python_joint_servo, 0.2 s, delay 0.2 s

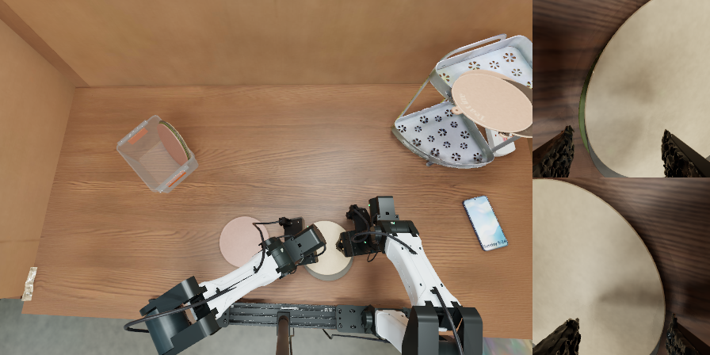R joints 0 86 39 -48 -20 -10, 202 -195 34, -5 33 -94, 16 -93 -34, 52. L joints -58 101 55 -26 6 -69, 176 -65 38, 6 -33 -94, 17 -93 34, 53. Camera 152 -10 945, 27 7 -96, 3 -100 -6
right.servo_j([0.007, 1.496, 0.688, -0.839, -0.349, -0.173])
right.gripper.move(0.052)
left.servo_j([-1.008, 1.764, 0.961, -0.451, 0.109, -1.212])
left.gripper.move(0.053)

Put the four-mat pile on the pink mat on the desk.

right.servo_j([0.000, 1.497, 0.667, -0.819, -0.351, -0.179])
right.gripper.move(0.051)
left.servo_j([-1.008, 1.771, 0.934, -0.419, 0.112, -1.209])
left.gripper.move(0.054)
